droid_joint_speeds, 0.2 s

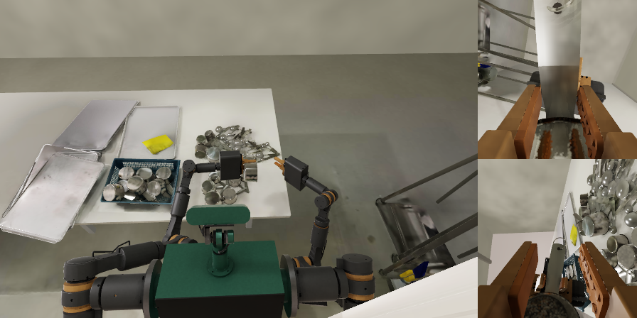R joints 146 -104 90 112 31 -77 -118, 540 -244 232, 73 66 -18, -12 -13 -98, 24. L joints -143 -132 95 -76 -43 72 -38, 536 -135 224, 11 -99 -6, 24 -3 97, 21. Camera -163 -27 1265, 57 -4 -82, -4 -100 2

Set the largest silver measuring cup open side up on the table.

[0.00, 0.00, 0.00, 0.00, 0.00, 0.00, 0.00, 0.68, 0.00, 0.00, 0.01, 0.00, 0.00, 0.00, -0.01, 0.86]
